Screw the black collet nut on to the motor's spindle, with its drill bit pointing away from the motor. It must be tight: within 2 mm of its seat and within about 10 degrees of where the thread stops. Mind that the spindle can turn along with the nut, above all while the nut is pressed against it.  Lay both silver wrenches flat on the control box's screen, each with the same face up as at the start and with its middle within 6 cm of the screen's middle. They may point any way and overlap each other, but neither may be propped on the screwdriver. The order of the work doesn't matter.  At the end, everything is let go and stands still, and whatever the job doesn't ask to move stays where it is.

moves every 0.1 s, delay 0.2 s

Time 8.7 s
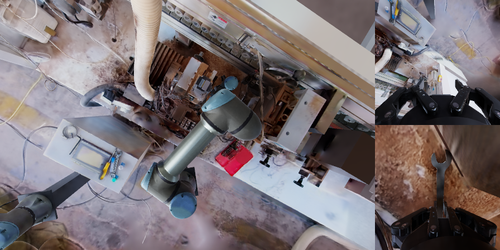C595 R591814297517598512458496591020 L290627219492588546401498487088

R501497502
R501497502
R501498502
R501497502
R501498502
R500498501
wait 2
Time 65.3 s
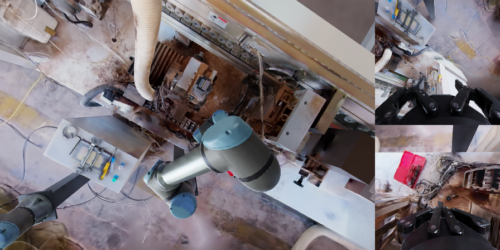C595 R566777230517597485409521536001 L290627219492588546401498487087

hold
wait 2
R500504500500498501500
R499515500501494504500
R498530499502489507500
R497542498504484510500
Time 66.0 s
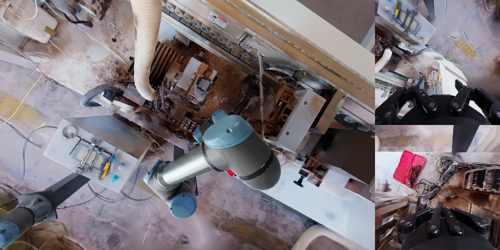C595 R566776230517597484409521534001 L290627219492588546401498487087

R495548497505480511500
R494549497507479511500
R492545497507480509500
R492536497507484507500
R494523497504489504500
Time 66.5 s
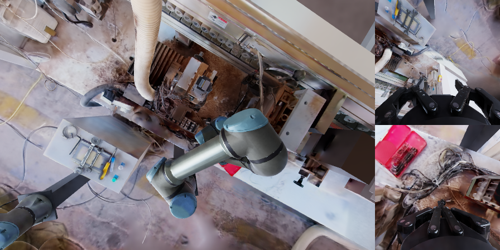C595 R564796229504600494401505509001 L290627219492588546401498487087

R498510499502495502500
R500502500
hold
hold
hold
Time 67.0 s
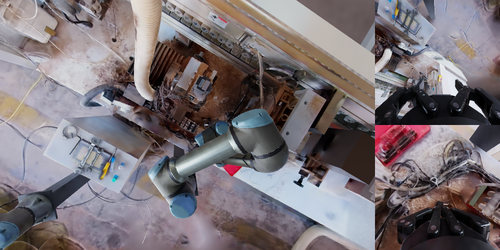C595 R562803228500600500400500496001 L290627219492588546401498487087

R501505500500501499514
R501510500
R501515500
R500515500500500500490
R500514503500500499490
R500511506500500499491
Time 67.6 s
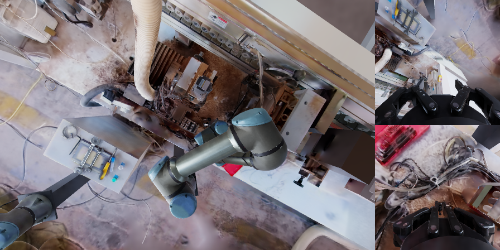C595 R563807228500600500400500497014 L290627219492588546401498487087

R499507510500500498500
R499503511
R499501513500499498500
R500500513
R500500514500500497497
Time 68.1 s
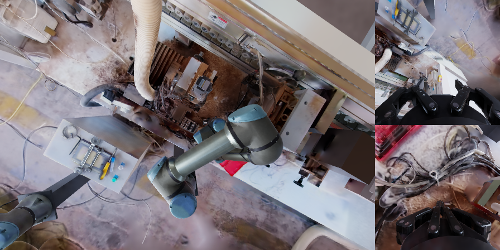C595 R562810231502600500400502497004 L290627219492588546401498487087

R500500513500501497514
R500500514
R499501513500500498500
R499501514500499498489
R500501513500500498486
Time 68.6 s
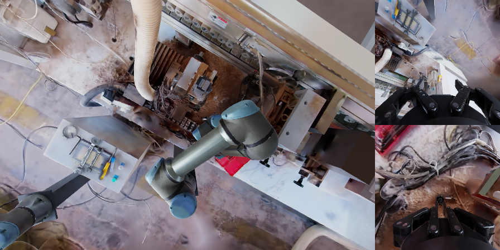C595 R562810237506600500400506497016 L290627219492588546401498487087

R500502513500500498488
R500502513
R500501509
R499502507500500499500
R500502508
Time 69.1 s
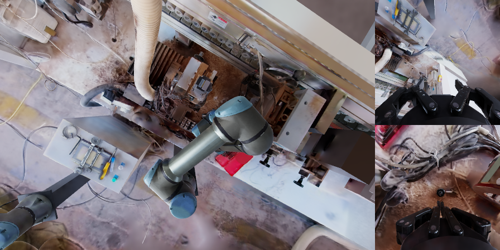C595 R562811244509600500400509497004 L290627219492588546401498487087

R500502509500500498497
R499502507500500498514
R499501506
R499501507
R500501505500500499492
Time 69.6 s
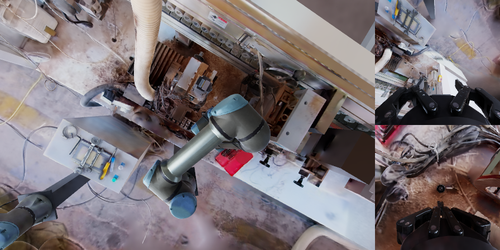C595 R562812247511599500401511497015 L290627219492588546401498487087

R500495502500500499507
R500489498500500499508
R499485496500500500533
R500486496500500500521
R501491498500500500517
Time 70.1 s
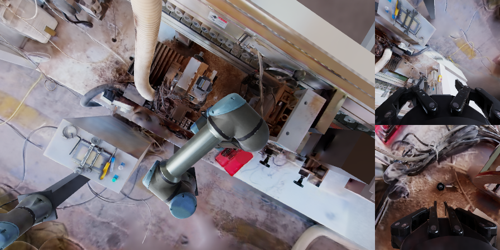C595 R562809247512599500401512497025 L290627219492588546401498487087

R501496499500500500505
hold
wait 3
R500501494500500501495
R500502488500500502495
R500502488
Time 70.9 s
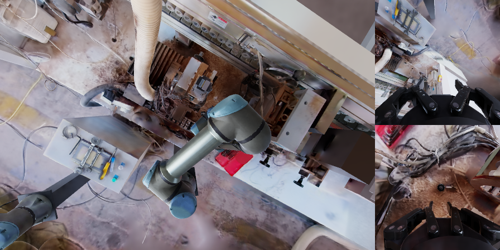C595 R562807246512599500401512497042 L290627219492588546401498487087

R500503487500500502500
R500503486500500503500
R500503487
R499502488499500502491
R499503486499500502491
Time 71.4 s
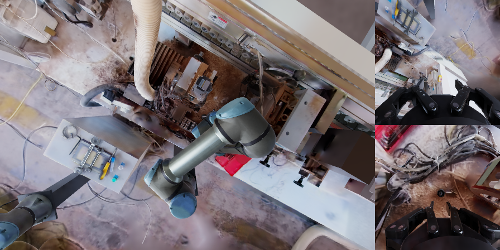C595 R562807241509600501400509497038 L290627219492588546401498487087

R500503487499500502492
R500503487500500503500
R500503486
R499503487500500503500
R499503487500500502491
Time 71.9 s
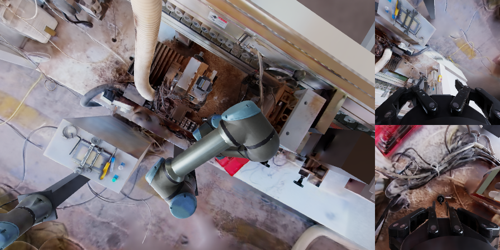C595 R563808235505600500400505497029 L290627219492588546401498487087

R499503486500500503491
R500502487500500502493
R499503490
R499503491499500502500
R499503493
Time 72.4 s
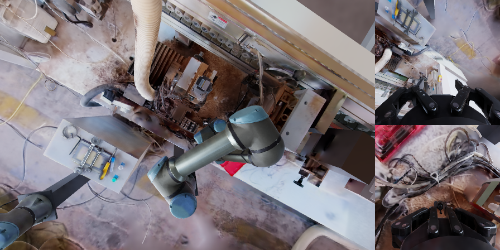C595 R563809230502600500400502497020 L290627219492588546401498487087

R499502497
R500500500500500500483
R500500500500500500483
R500500500500500500485
hold
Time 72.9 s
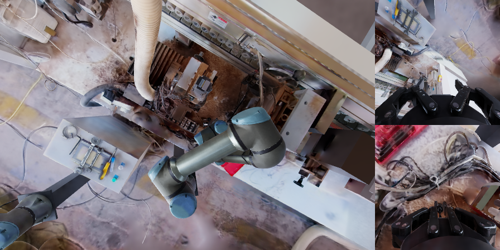C595 R563809228500600499400500497011 L290627219492588546401498487087

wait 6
R500500506500500499497
R500500511500500498497
R500500516500500497497
R500500515
R500500515501500498500
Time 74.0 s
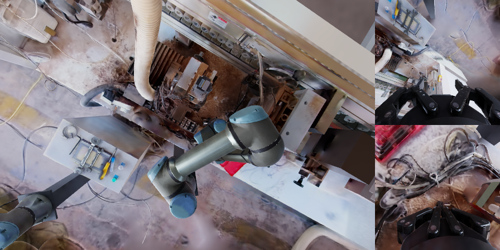C595 R562809231502600500400502497001 L290627219492588546401498487087

R500500515501500498500
R500500516500500497500
R499501515
R500500509
R500501508500500498500
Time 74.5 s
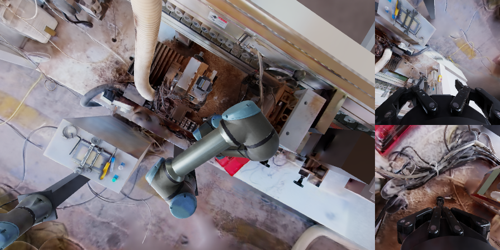C595 R562809237505600500400505497001 L290627219492588546401498487087

R501501509
R500502510
R499503508500500499500
R500503508
R500503508
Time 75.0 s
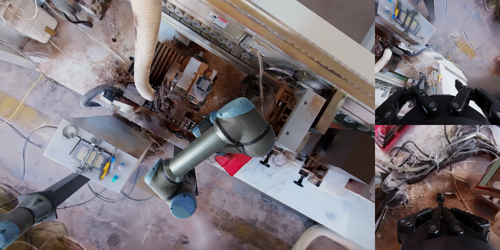C595 R562810242507600500400507497001 L290627219492588546401498487087

R499503504
R499503504500500499500
R499503504
R500503505
R499503504500500499500
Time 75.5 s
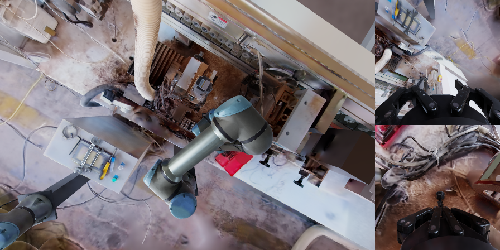C595 R562811245509600500400509497001 L290627219492588546401498487087

R499503503
R499503503
R500503503
R499504502
R499504502
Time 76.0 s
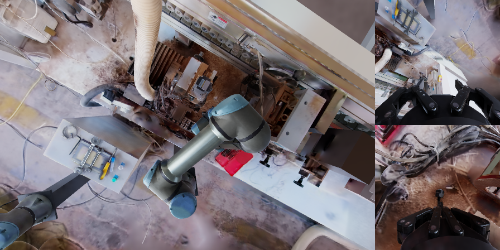C595 R562811247510599501401510497001 L290627219492588546401498487087

R499504501500500499500
R500503502
R500502501
R500502502
R499503501
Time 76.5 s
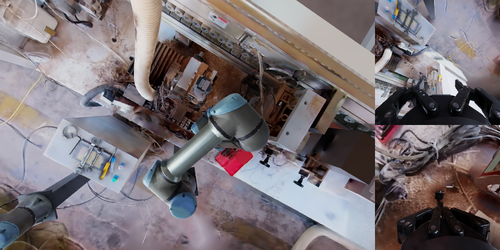C595 R562813248511599501401511497001 L290627219492588546401498487087

R499503501
R499503501
R499503501
R499504501
R499504501499500499500
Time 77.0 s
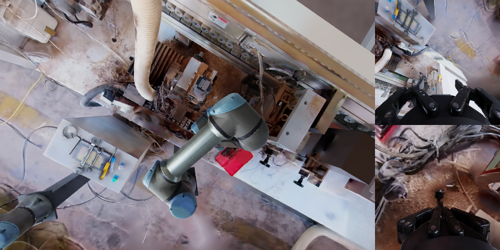C595 R562813248511599501401511497001 L290627219492588546401498487087

R500503502
R499502501
hold
hold
hold
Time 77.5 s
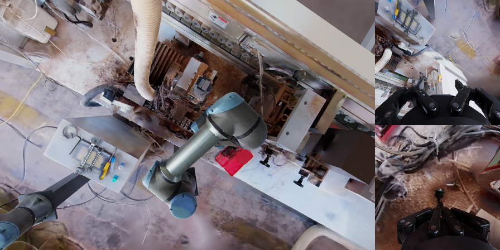C595 R562814249512599500401512497001 L290627219492588546401498487087

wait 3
R500495500500500500514
R500491500500500500508
R501488497501501499515
R502489494501502498500
R503492491502502497517
R503495492501502498509
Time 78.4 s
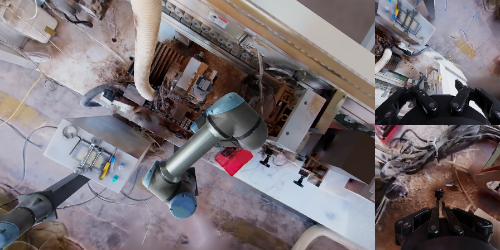C595 R562811248513599500401513498017 L290627219492588546401498487087

R502498492501502498508
R501499493
R501499493501502498508
R501499494501501499508
R501500494501501499507
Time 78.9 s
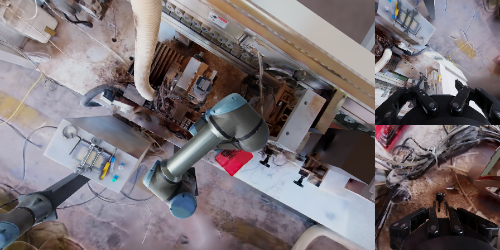C595 R563810245516599501401516500026 L290627219492588546401498487087

R501500495500501499500
R500500495
R500499495500501499500
R500499496
R500500497501501499508
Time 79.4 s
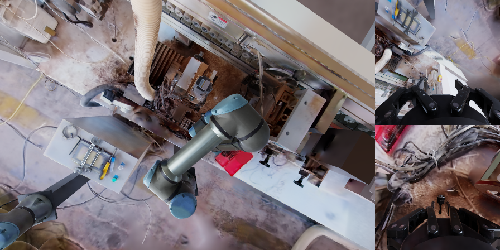C595 R563810243518598502402518502034 L290627219492588546401498487087

R500500497501501499508
R500500496501501499507
R501499496
R501500497
R500500497500501499500
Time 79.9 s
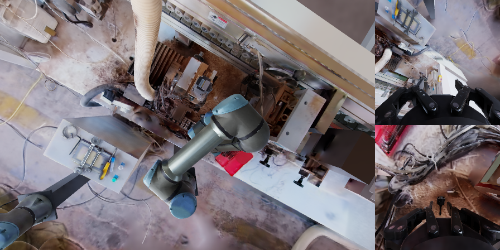C595 R563810242519598503402519503042 L290627219492588546401498487087

R500500497
R500499496
R500499497
R500499496500501499500
R500500497
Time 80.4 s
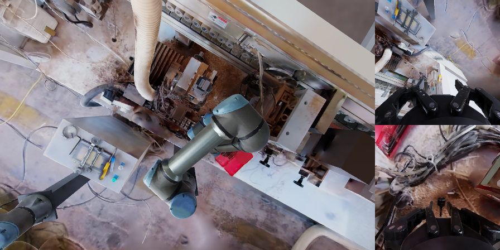C595 R563810241520598503402520504042 L290627219492588546401498487087

R500500498
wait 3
R500503500501500501500
R500506500501500502500
R501510500500500503500
R501510500
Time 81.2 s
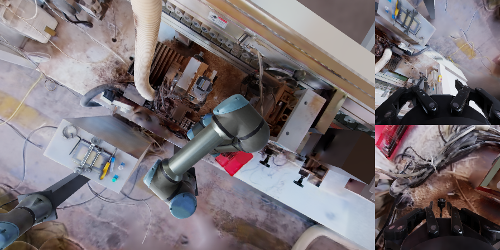C595 R563810240520598503402520505042 L290627219492588546401498487087

R501510500500500503500
R500510500
R500510500501501503500
R500510500500501503500
R501509500
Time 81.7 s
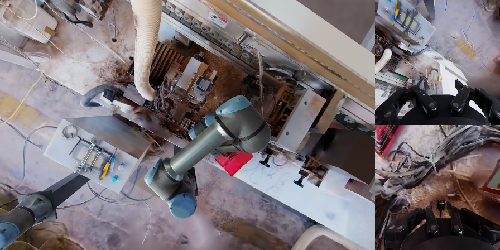C595 R563815240516599503401516505042 L290627219492588546401498487087

R501509500
R500508500
R501506500
R501504500
hold
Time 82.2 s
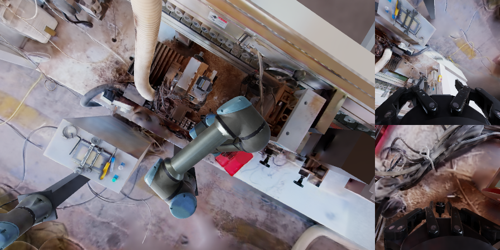C595 R563818240514599503401514506042 L290627219492588546401498487087

R500500500500500500460
R500500500500500500460
R501500500500500500461
R501500500500500500471
R501500500500500500471
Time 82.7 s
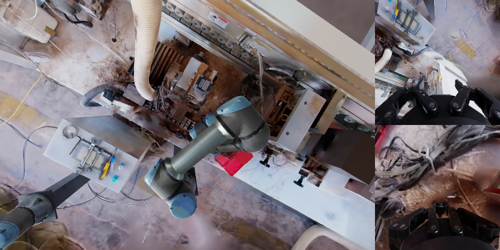C595 R563819240514599503401514506029 L290627219492588546401498487087

R500500501500500500471
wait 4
R500494500
R500489500
R500484500
R500484500
R500483500
R500483500
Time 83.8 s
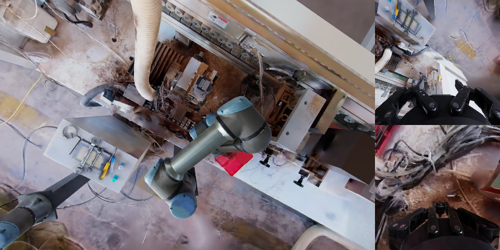C595 R564815240514599503401514506029 L290627219492588546401498487087

R500489501
R500495501
hold
hold
hold
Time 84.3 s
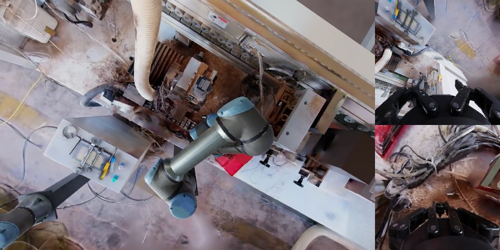C595 R564810240514599503401514506029 L290627219492588546401498487087

R503492503501500499490
R510470510501500495490
R518441518501500490490
R521414523502501485490
R518399523503502483490
R511394519505503482490
R504401513505503484490
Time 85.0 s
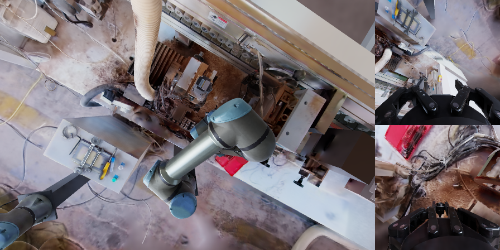C595 R570788246527596505404527507029 L290627219492588546401498487087

R499419507505502487490
R498447503503501492490
R499477500501501496490
R500495499
hold
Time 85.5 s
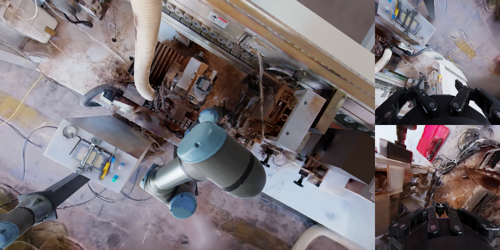C595 R571751251547588510412545513029 L290627219492588546401498487087

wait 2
R501497504501500500490
R503486515504501501490
R507468531509502502490
R509448545513504504490
R509431552516504505490
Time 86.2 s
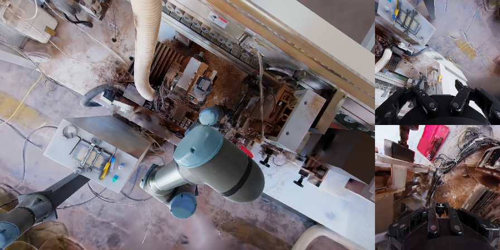C595 R572747254547588511412545515029 L290627219492588546401498487087

R506415553518505506490
R501405549518504506490
R496399542518504507490
R490401533516503507490
R487410523514503506490
